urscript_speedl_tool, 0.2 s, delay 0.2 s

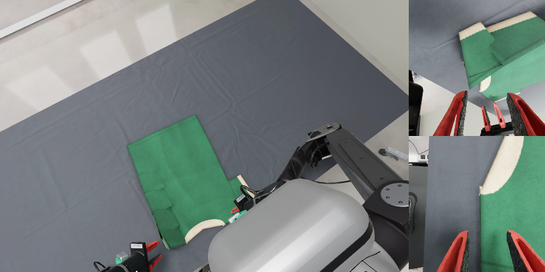R 117 882 8, -47 86 -22, -56 -9 83, 33. L -145 806 -95, 44 84 32, -17 -27 95, 35. Camera 926, 0 94 33, 100 0 0

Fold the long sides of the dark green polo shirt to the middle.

speedl(in_tool([-0.004, -0.002, 0.005, -0.02, -0.05, -0.06]), a=5) # right
rq_move(172) # right
speedl(in_tool([0.000, 0.000, 0.000, 0.00, 0.00, 0.00]), a=5) # left
rq_move(160) # left
